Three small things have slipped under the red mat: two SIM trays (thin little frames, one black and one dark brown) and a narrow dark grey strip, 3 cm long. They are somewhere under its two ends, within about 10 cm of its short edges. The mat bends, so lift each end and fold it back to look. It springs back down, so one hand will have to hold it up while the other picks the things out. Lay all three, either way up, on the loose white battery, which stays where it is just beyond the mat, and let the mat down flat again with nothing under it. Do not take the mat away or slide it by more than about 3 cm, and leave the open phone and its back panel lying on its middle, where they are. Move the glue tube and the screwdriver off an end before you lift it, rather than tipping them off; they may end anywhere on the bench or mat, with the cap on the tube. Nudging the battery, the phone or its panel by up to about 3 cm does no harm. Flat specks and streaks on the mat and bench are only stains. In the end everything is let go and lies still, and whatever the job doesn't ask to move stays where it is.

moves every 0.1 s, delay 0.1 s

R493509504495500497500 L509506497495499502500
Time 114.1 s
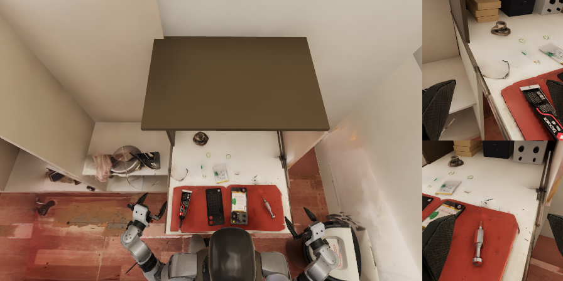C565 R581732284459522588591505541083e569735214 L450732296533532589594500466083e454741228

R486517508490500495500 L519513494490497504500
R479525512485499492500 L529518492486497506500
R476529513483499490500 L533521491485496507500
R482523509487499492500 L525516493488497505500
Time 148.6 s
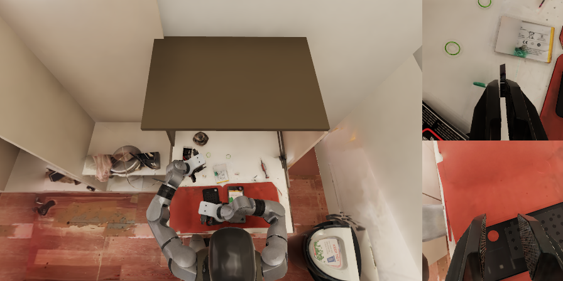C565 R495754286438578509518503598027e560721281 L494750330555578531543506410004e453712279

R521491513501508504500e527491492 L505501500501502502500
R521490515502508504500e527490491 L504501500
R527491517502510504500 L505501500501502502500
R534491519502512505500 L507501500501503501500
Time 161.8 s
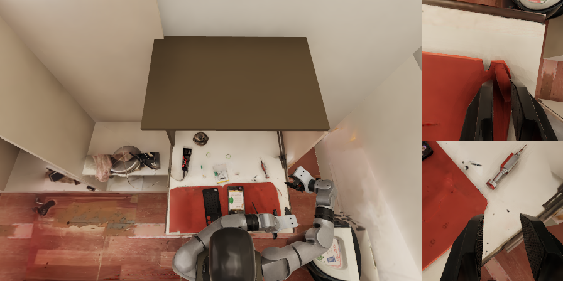C565 R585749320441570540559503581032e591708259 L577766270542590510515504401013e515712268

L498501502500500501495
L498501501501500500504
hold
hold
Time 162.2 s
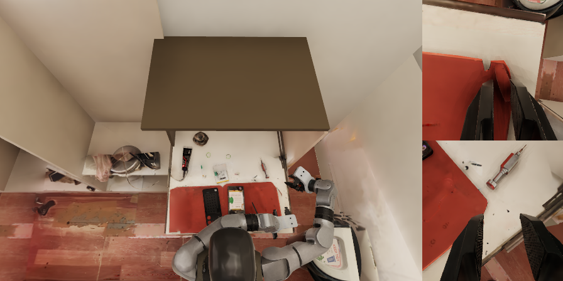C565 R585749320441570540559503581032e591708259 L577766270542590510515504401012e515712268

hold
hold
L502496500500500496490
L505492499500501492490
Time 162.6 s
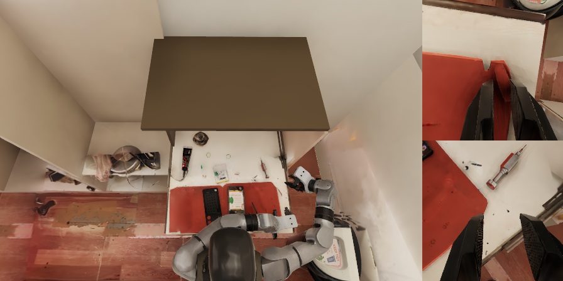C565 R585749320441570540559503581032e591708259 L577766270543590510515504401012e514713269

L505487499501501487490
L504482498501500483490
L502476498502500479490
L500471497503501477490
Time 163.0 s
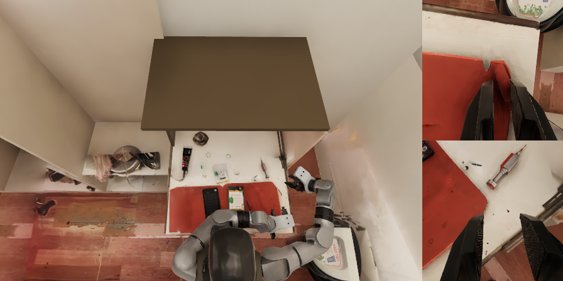C565 R585749320441570540559503581032e591708259 L577763270555583510516502401012e507718274

L498470498503501475490
L498470497503501474490
R500501496500498501500 L497471497503501474490
R501502491500495501500 L494471497503501474490
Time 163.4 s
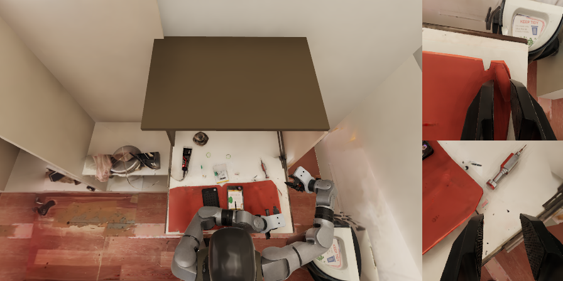C565 R585749319441570540558503581032e591708259 L574756270574566512517499401012e494726277

R501502487501493501500 L492473497503501474490
R500501486501493501500 L491473496503501474490
R500501486501492501500 L488476497503501475490
R498500487502492501500 L487477497503501475490e470519482
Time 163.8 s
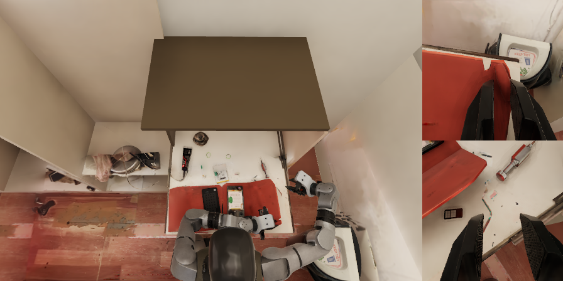C565 R585750315438570535553504585032e591709257 L570750270590541514517496402012e482733275

R499501486502492501500 L485479497503501475490e472519478
R499501485501492501500 L484481498504501476490
R499499487502492501500 L482482497504501476490
R501500486501492501500 L481486497504501476490
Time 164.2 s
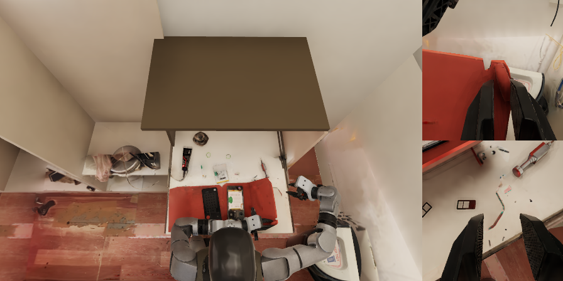C565 R585751310434569529544504590032e592709255 L564744269598514516517493402012e472739268

R501501486501492501500e501496498 L481489497504501477490
R501502486501493501500e501496498 L480493497504501478490
R500504484500492502500 L483498497504501483490
R500504484500492502500 L485502498503501487490
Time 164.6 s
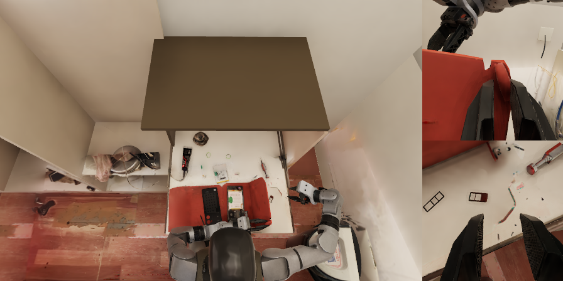C565 R585751305431568524535503593032e593708254 L557741269598485516515490402012e468743260

R501504484500493501500 L488503498503501494490
R500505484500493501500 L489503499
R499503487501494501500 L488503499
R500501491501495501500 L487504499
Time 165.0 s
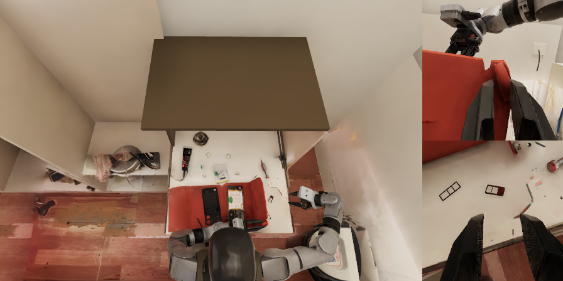C565 R585753299428568517527504596032e593709253 L553740268596475515513492401012e468744257

R500501492500496501500 L487505500e488500492
R501501494500497501500 L490506500e491500492
R501502495 L492507500500500503490
R501502497 L493507499500501503490
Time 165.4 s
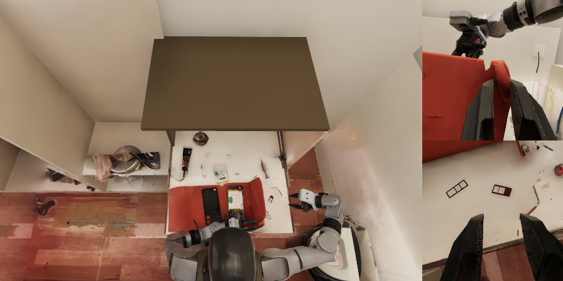C565 R585753297427567515522503597032e593708253 L549739268595474515513492401012e465744255

R501501498 L492508499500500503490
R502501499 L492508499499500503490
L492508499499500503490
L494508498499501504490
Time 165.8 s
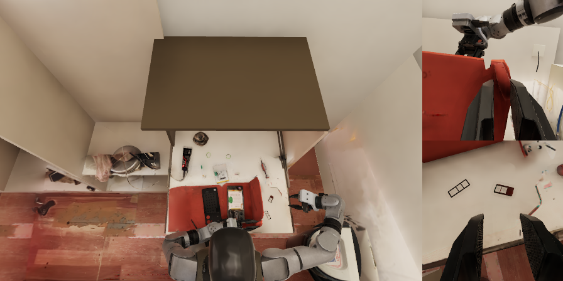C565 R585753297427566514522503598032e593707253 L547739268595473515513492401012e463743255

L497508498499501504490
L499508498499501503490
L499508498499501503490
L499508498499501503490
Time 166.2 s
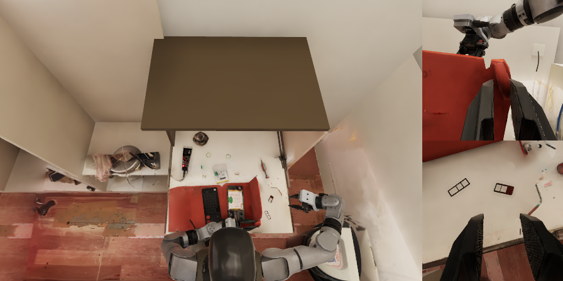C565 R585753297427566514522503597032e593707253 L546739268595474515513492401012e462743255

L499507498499501503490
L499508498499501503490
L499508498499501503490
L500507498499500503490
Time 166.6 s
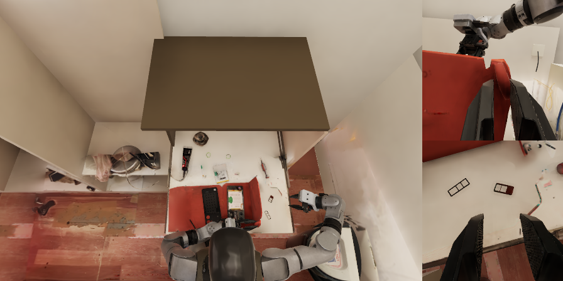C565 R585753297427566514522503597032e593707253 L546739268595473515513492401012e462743255

L500507498499500503490
L500507498499500503490
L500507498500501503490
L500507498500501503490
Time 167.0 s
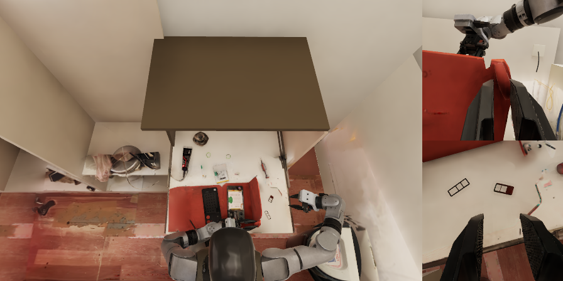C565 R585753297427566514522503597032e593707253 L546739268595473515514492401012e462743255

L500507498500501503490
L500507498500501503490
L500507498500501503490
L500506498500501503490
L500506498500501503490
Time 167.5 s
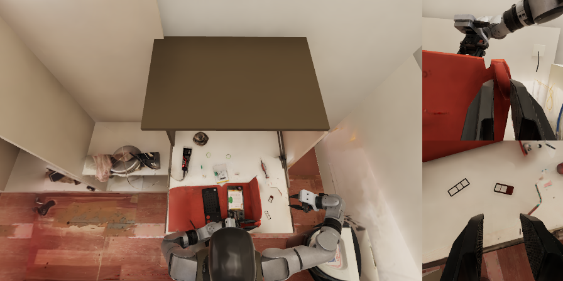C565 R585753297427566514522503597032e593707253 L546739268595473515514492401012e462743255

L500507498499501503490
L500507498499501503490
L500507498500501503490
R496503502498504496500 L500507498500501503490
R492506505496507492500 L500507498500501503490
R485511506493509489500 L500507498500501503490
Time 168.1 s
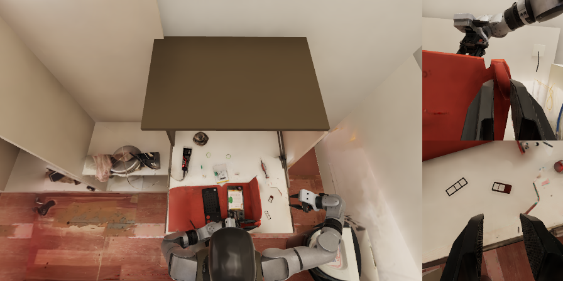C565 R585753297429569516525503597032e593705252 L546739268595473515514492401012e462743255

R482515506493510488500 L500506498499501503490
R481518504493509489507 L500506498500501503490
R482518502494508491507 L500507498500501503490
R484516503495506493500 L500507498500501503490
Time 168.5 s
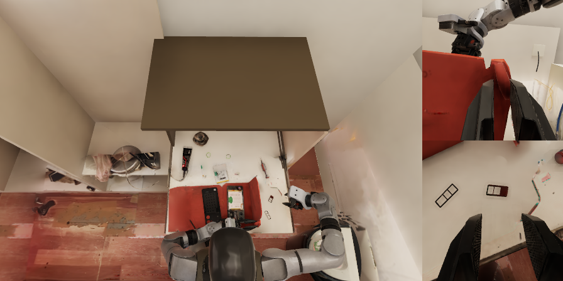C565 R580757299441578518537506593036e594698250 L546739268595473515514492401012e462743255

R488512502497505494500 L500507498499501503490
R493508502498503496500 L500507498499501503490
R494507501498502496505 L500507498499501503490
R495505502499501496505 L500507498500501503490
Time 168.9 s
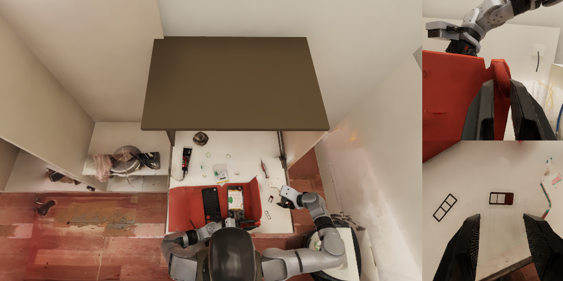C565 R576760300447582519543507590039e594698250 L546739268595473515514492401012e462743255

R493506501499501497500 L500507498500501503490
R493506501 L500507498500501503490
R493505502499501498500 L500506498500501503490
R494505502499501497500 L500506498500501503490
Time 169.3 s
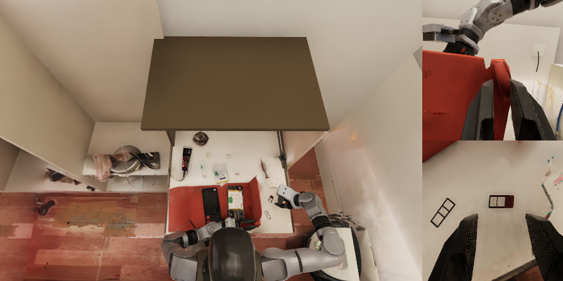C565 R575762300449584519545508589042e594698250 L546739268595473515513492401012e462743255

R495505502500501497500 L500507498500501503490
R496504501 L500507498499501503490
R497502501 L500507498499501503490
R498501501 L500507498500501503490
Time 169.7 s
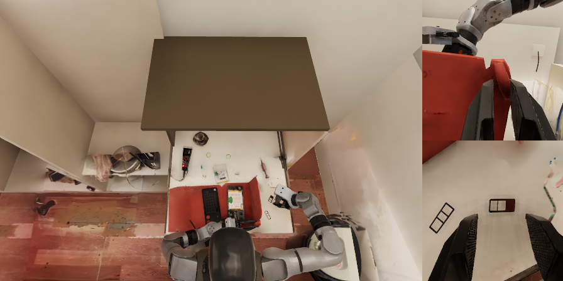C565 R573763301452585519547507588042e594699251 L546739268595473515513492401012e462743255

R498501501 L500507498500501503490
R498501501 L500507498500501503490
R498501501 L500506498500501503490
L500506498500501503490
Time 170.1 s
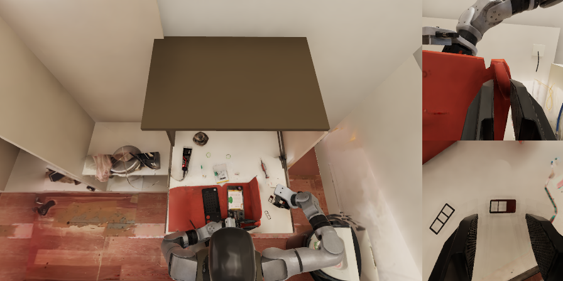C565 R573763300452585519547507588042e594699251 L546739268595473515513492401012e462743255

L500507498499501503490
L500507498499501503490
L500507498500501503490
L500507498500500503490
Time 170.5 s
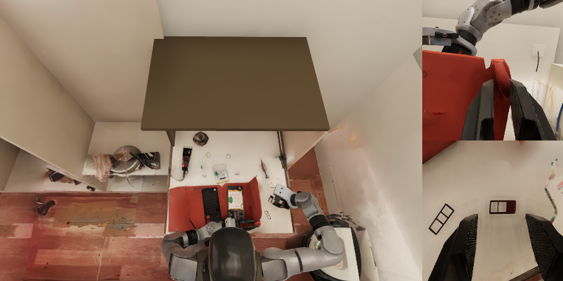C565 R573763301452586519546507588042e594699251 L546739268595473515513492401012e462743255

L500507498500501503490
L500507498500501503490
L500507498499501503490
L500506498499501503490
R499508501 L500506498499501503490
R497517502 L500507498500501503490
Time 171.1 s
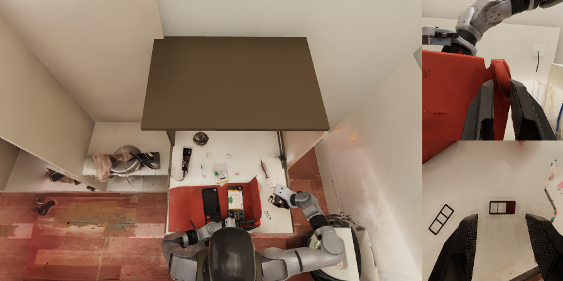C565 R573763301452585519546506589042e594700251 L546739268595474515513492401012e462743255

R498522502 L500507498500500503490
R501522500499500499500 L500507498500500503490
R503516499 L500506498
R503511498 L500507498499501503490
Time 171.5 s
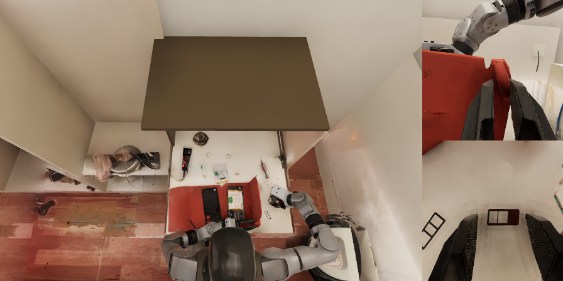C565 R571770302451585519546507589042e593704253 L546739268595474515514492401012e462743255

R503508498 L500507498499501503490
R502509497 L500507498499501503490
R502509496498500499495 L500507498499501503490
R502509494497501499495 L500507498499501503490
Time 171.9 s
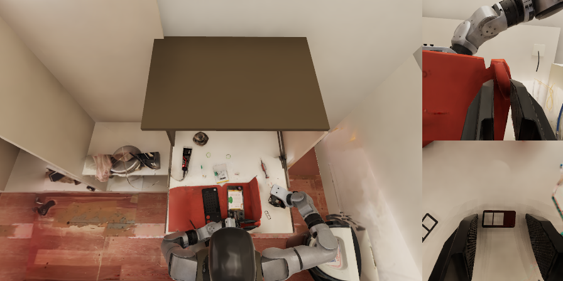C565 R571770303451585520545505589041e593705253 L546739268595474515514492401012e462743255

R502509493496501499495 L500507498499501503490
R501508492496501500495 L500507498499501503490
R501509492496501500495 L500507498500501503490
R501509492496500500495 L500507498500501503490
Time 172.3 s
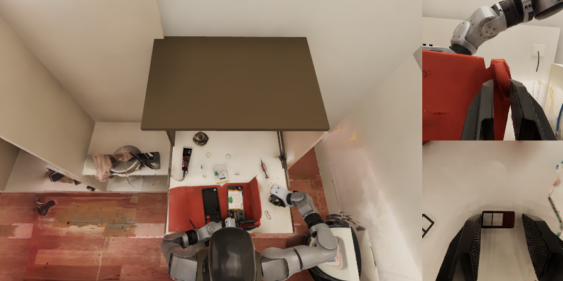C565 R571770304451585521545504589035e593706254 L546739268595474515514492401012e462743255

R501508492496501500495 L500507498500501503490
R501509492496501499495 L500506498500501503490
R501509492496501499495 L500506498500501503490
R502508492496501499495 L500507498500501503490
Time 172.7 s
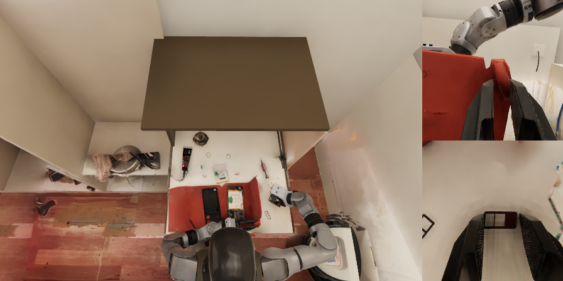C565 R571770304450584521545504589030e593706254 L546739268595474515514492401012e462743255

R502509492496501499495 L500507498499501503490
R502509492496501499508 L500507498499501503490
R502501492496501499500 L500507498499501503490
R502493492496501499500 L500507498500501503490
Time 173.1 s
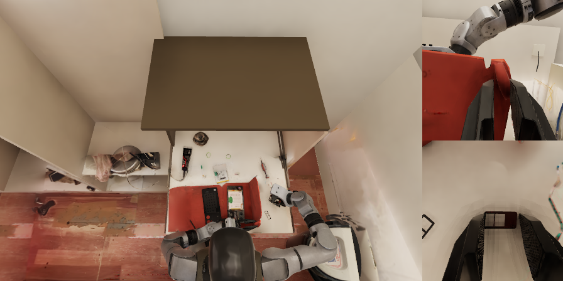C565 R571770304451584521545504589030e593705254 L546739268595474515514492401012e462743255

R502486492496501499500 L500507498500501503490
R499481496 L500507498500501503490
R497485500 L500506498
R498493500 L500506498
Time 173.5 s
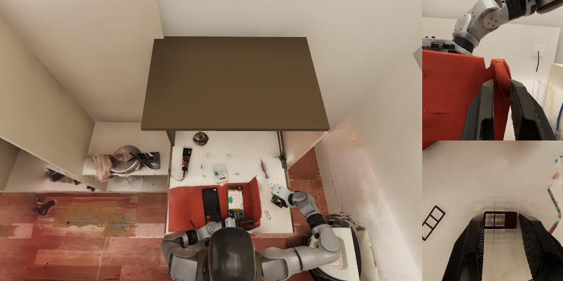C565 R573767302453586519546506589030e593702253 L546739268595474515514492401012e462743255

R499498500 L500506498
R500498500 L500507498499501503490
L500507498499501503490
L500507498500501503490
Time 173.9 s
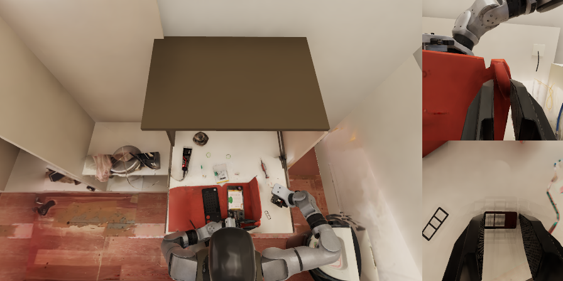C565 R572766302453586518546506589030e593701253 L546739268595474515513492401012e462743255

L500507498500501503490
L500507498500501503490
L500506498
L500506498
